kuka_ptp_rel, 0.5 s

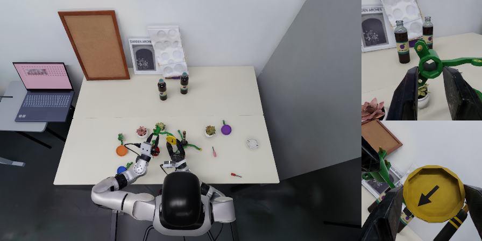R joints -21 -7 55 -7 -47 16 -40, 290 57 191, 78 37 50, -11 -71 69, 61. L joints -35 83 -68 -27 -57 -34 34, 326 147 169, 95 -32 3, -32 -95 -4, 24. Camera -9 14 1030, 44 1 -90, 3 -100 1

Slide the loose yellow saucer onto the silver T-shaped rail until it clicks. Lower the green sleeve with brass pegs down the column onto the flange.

R: GRIP(20.7)
L: PTP_REL {A1 4.75, A2 -0.73, A3 0.08, A4 0.19, A5 3.08, A6 -3.27, A7 1.81}
L: GRIP(0.0)
